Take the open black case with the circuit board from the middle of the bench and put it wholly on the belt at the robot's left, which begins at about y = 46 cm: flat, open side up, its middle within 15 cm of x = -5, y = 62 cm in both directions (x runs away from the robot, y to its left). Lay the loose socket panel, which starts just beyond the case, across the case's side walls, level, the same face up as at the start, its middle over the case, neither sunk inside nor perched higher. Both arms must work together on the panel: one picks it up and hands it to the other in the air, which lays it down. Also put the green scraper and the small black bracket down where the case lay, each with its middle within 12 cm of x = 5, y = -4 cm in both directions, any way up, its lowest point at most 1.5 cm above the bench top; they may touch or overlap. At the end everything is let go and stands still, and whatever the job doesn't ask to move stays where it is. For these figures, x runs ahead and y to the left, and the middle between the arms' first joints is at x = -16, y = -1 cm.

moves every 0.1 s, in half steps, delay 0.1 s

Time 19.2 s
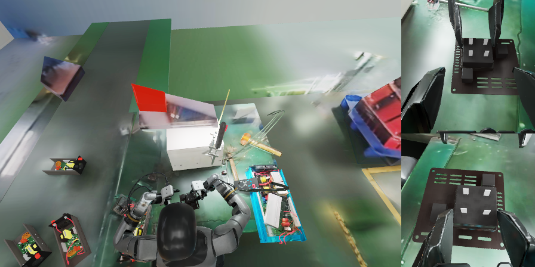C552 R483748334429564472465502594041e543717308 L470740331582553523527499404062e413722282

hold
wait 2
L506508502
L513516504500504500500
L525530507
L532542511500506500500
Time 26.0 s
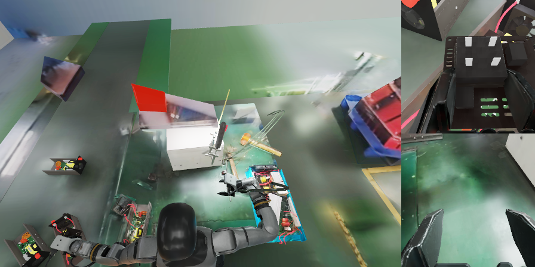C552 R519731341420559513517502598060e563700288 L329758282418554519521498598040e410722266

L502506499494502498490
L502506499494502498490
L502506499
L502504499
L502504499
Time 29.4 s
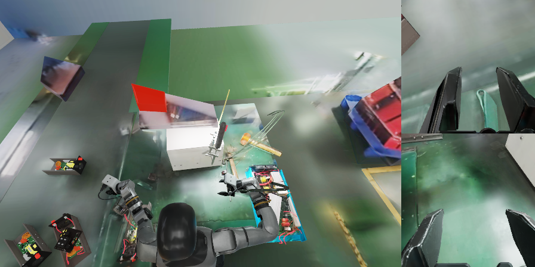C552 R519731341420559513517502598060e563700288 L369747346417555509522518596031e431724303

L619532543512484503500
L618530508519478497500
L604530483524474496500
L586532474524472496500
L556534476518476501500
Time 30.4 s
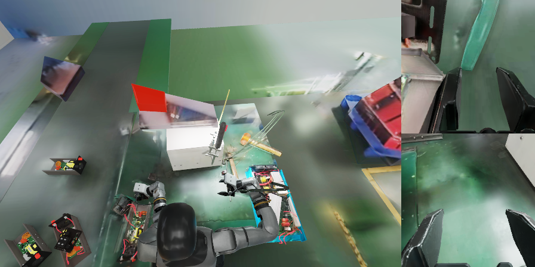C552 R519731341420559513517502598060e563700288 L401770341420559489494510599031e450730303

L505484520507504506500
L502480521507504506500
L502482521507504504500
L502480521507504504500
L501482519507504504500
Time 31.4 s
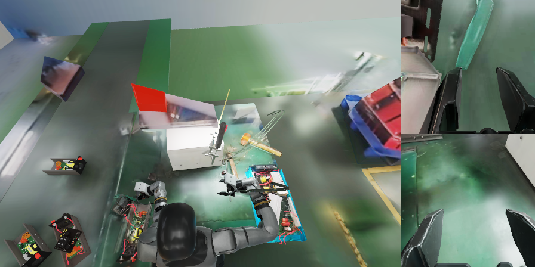C552 R519731341420559513517502598060e563700288 L402768343418557491494507600031e450729304

hold
hold
L494508492
L489512489
L480520484
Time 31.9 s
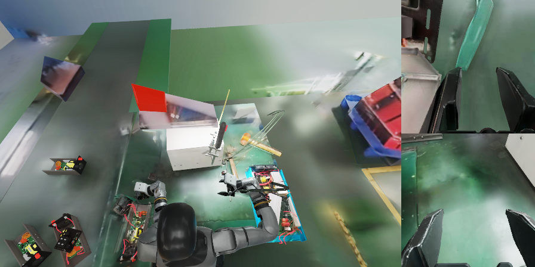C552 R519731341420559513517502598060e563700288 L401769342418557492495507600031e450730303

L472524482
L473526484
L480526488
L488522490
L491516495
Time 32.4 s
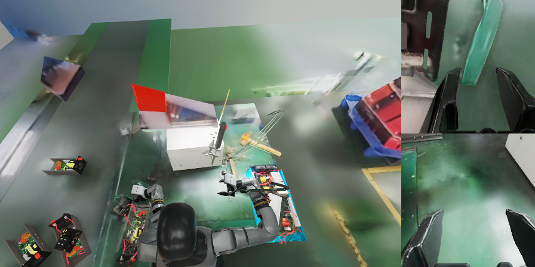C552 R519731341420559513517502598060e563700288 L396773340417556491495508600031e447730302

L496508499
L499506498
L503506497501496496470
L503506497501496496470
L501506496501496496484
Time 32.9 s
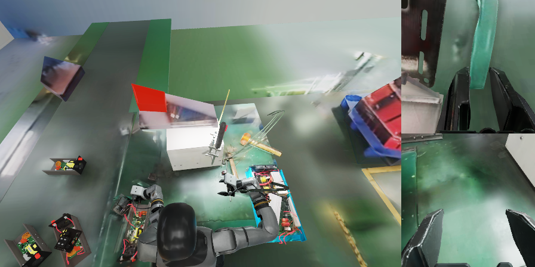C552 R519731341420559513517502598060e563700288 L395773340417556492495507600017e446730303

L501504498501498496486
L501504498499498498486
L501504498499498498486
L501504498
L502504499
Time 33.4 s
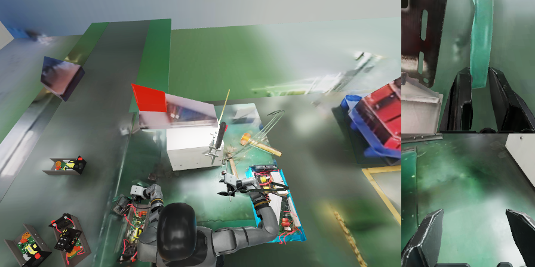C552 R519731341420559513517502598060e563700288 L395773340418556491494507600015e446729304

L502504499
L502504499
L502504499
hold
hold
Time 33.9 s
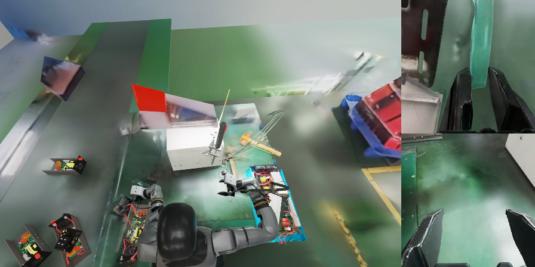C552 R519731341420559513517502598060e563700288 L395773340418556491493507600015e446729304

hold
L502492509
L502484521500502500490
L503472534498510499490
L496460543499518502490
L490452545499534502490
L488452544498546501490
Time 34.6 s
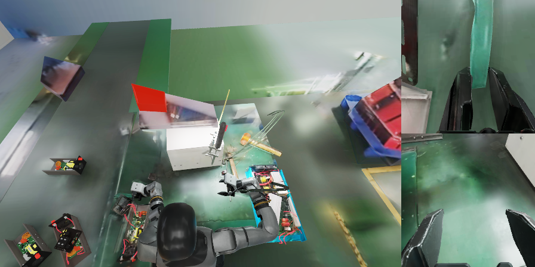C552 R519731341420559513517502598060e563700288 L396770345419559497504510599015e445729304

L487454540496558501490
L486450542496566499490
L489452539496572499490
L492454537494572498490
L501460534494574498490
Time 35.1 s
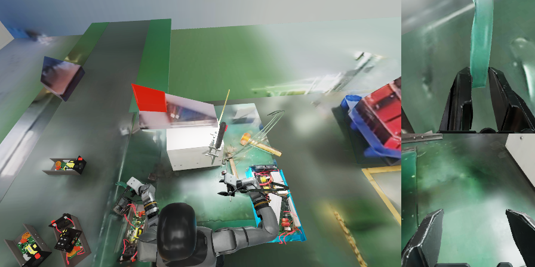C552 R519731341420559513517502598060e563700288 L393765351427562526544514589015e442733297

L507464529495574496490
L519468522497574495490
L530470521497574495490
L546474515500574494490
L556474509502574494490
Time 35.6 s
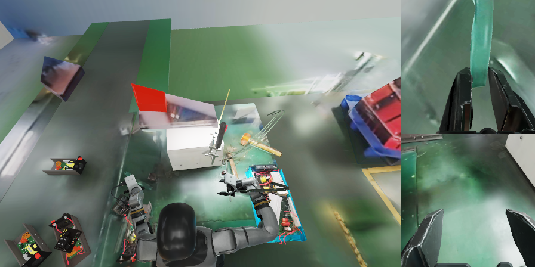C552 R519731341420559513517502598060e563700288 L395760355453568557584516551015e428733289

L568476500504572493490
L580476497507572491490
L594476491509572490490
L601474487513572491490
L613476482515572492490
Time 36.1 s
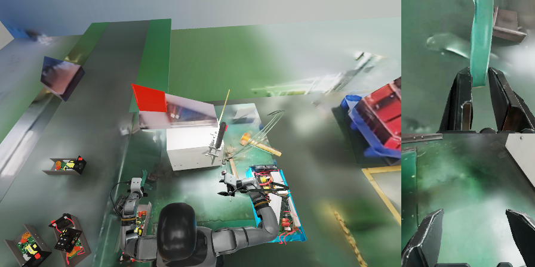C552 R519731341420559513517502598060e563700288 L410758352493570571600509500015e418729279

L622476478515572490490
L630478472516572488490
L632480466516572488490
L633488456515570490490
L630492449515568492490
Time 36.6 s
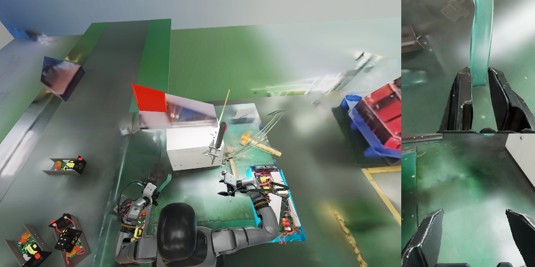C552 R519731341420559513517502598060e563700288 L438758344539564566586500449015e414727271

L622502441512562493490
L613510436510556493490
L591522440510542494490
L578530445508534494490
L550536462507522498490
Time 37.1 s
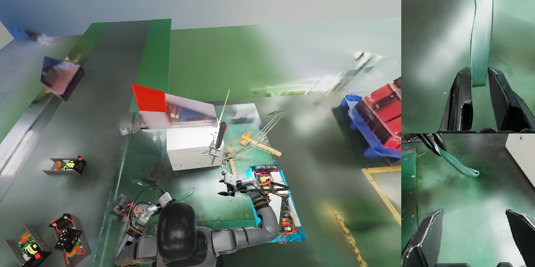C552 R519731341420559513517502598060e563700288 L463762331567558546558497419015e416728269

L532542476506514500490
L511542489506506502490
L504538495504504499490
L498526501
L495518503
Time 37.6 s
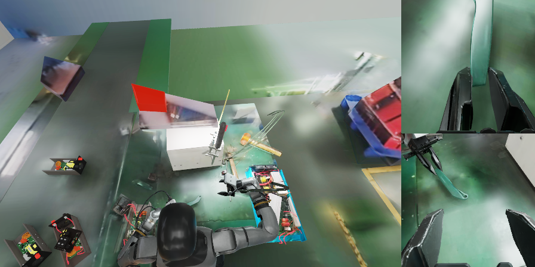C552 R519731341420559513517502598060e563700288 L470771326572557540550497414015e419731267

L495506505506500502490
L496500507506500502490
L496496507506498502490
L496494507506498500490
L496494507
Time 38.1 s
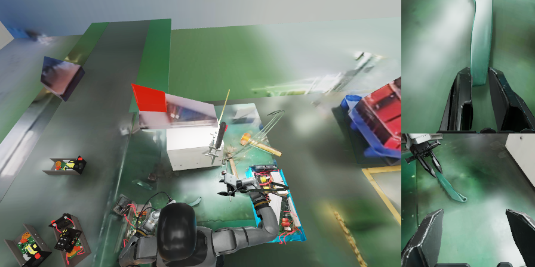C552 R519731341420559513517502598060e563700288 L470774326572557539550497413015e420732267

L496494505
L495494505
L495494505
L496494505
L499496504
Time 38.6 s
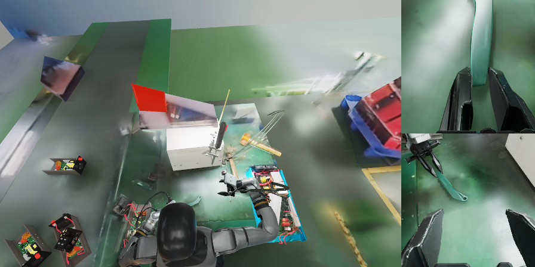C552 R519731341420559513517502598060e563700288 L469773326572556541550498413015e420732267

hold
hold
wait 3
L500500500500500500522
L500500500500500500522
L500500500500500500518
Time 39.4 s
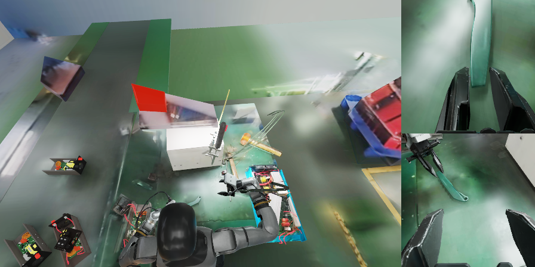C552 R519731341420559513517502598060e563700288 L469773326572556541550499413026e420732267

hold
hold
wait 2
L497486497
L495472496
L484450500499496502500
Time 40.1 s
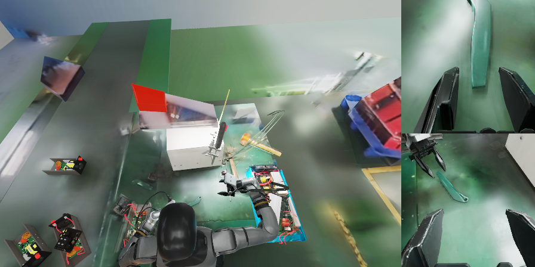C552 R519731341420559513517502598060e563700288 L469772326572556541550500413036e420731267

L478434504498490501500
L458442526497474503540
L442458544498458506540
L411474575497442510529
L391476594495434511510
